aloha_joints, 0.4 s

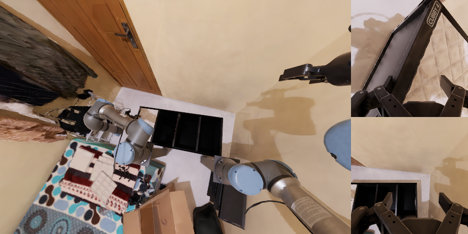R joints -73 -54 -111 -77 82 15, 374 -362 1275, 49 1 -87, -1 -100 -1, 88. L joints -18 -188 -76 -19 62 44, 401 705 317, 38 -33 -86, 40 -78 48, 88. Camera 71 -20 1598, 31 15 -94, 18 -98 -10
[-0.314, -3.279, -1.321, -0.335, 1.089, 0.770, 1.00, -1.269, -0.942, -1.942, -1.338, 1.433, 0.262, 1.00]

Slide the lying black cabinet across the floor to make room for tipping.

[-0.321, -3.280, -1.326, -0.337, 1.087, 0.764, 1.00, -1.269, -0.942, -1.942, -1.338, 1.433, 0.262, 1.00]
